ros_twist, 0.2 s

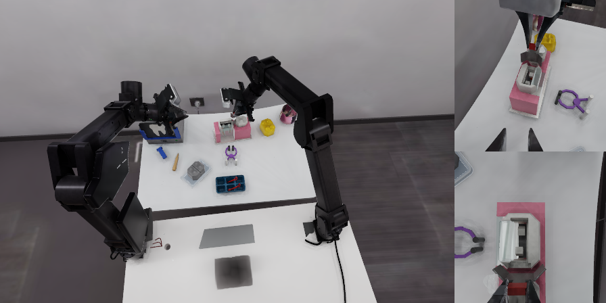R 448 -62 153, -3 50 -87, 100 9 1, 13. L 399 122 241, 27 -80 -54, -95 -32 0, 14. Camera -115 12 931, 46 -3 -89, -10 -100 -2

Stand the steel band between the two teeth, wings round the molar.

right_twist: {linear: {x: -0.003, y: 0.002, z: -0.006}, angular: {x: 0.00, y: 0.01, z: -0.01}}
right_gripper: {position: 0.000}
left_twist: {linear: {x: 0.000, y: 0.000, z: 0.000}, angular: {x: 0.00, y: 0.00, z: 0.00}}
left_gripper: {position: 0.014}
